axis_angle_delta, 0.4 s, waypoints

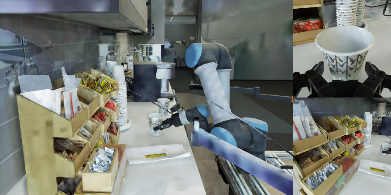R 446 -232 51, 85 -30 -42, -33 -94 -1, 85. Camera 432 1108 542, 6 -97 -23, -100 -6 0

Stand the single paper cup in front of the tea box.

position: -3.5 0.3 8.3; rotation: -0.26 -0.06 -0.96 0.3; gripper: 8.5
